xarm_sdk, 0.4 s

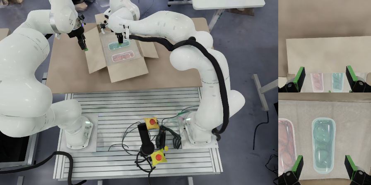R 555 121 82, -4 14 -99, 97 25 0, 86. L 447 311 177, 0 -1 -100, 97 25 0, 86. Camera -178 -18 964, 35 1 -94, -3 -100 -2
right.set_servo_cartesian([554.7, 121.0, 81.9, 179.9, -8.5, 104.7])
right.set_gripper_position(844)
left.set_servo_cartesian([447.0, 311.3, 176.9, -179.9, 0.4, 104.6])
left.set_gripper_position(845)

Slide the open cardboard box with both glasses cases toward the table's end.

right.set_servo_cartesian([550.7, 100.3, 127.9, 180.2, -8.6, 104.8])
right.set_gripper_position(850)
left.set_servo_cartesian([449.0, 303.5, 176.3, -179.9, 0.4, 104.6])
